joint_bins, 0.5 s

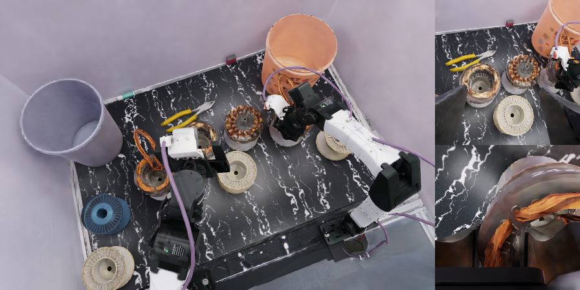R joints 12 104 83 -51 -14 -30, 373 -206 112, 27 28 -92, 70 -71 -2, 35. L joints -33 76 97 -38 -10 -16, 329 113 417, 89 -37 -27, -32 -92 22, 88. Camera 122 145 1045, 29 -11 -95, -33 -94 0

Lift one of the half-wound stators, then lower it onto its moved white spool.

128 127 149 105 127 128 0 128 128 128 128 128 128 255
